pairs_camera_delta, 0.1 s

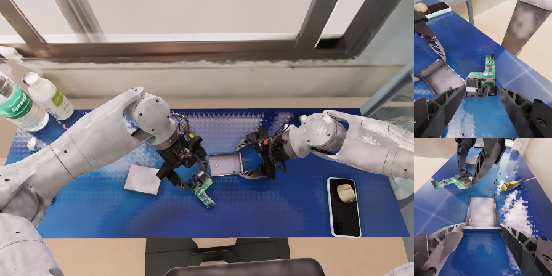R 103 69 807, -71 31 63, -9 -93 36, 68. L -33 110 762, 41 68 61, -69 66 -28, 59. Camera 794, 0 -37 -93

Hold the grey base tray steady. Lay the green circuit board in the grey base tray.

R: position x=+0 y=+0 z=+0 rotation rx=+0.0 ry=+0.0 rz=-0.1 grip=-13 | L: position x=-5 y=-22 z=-16 rotation rx=+0.7 ry=-5.3 rz=-13.2 grip=-15
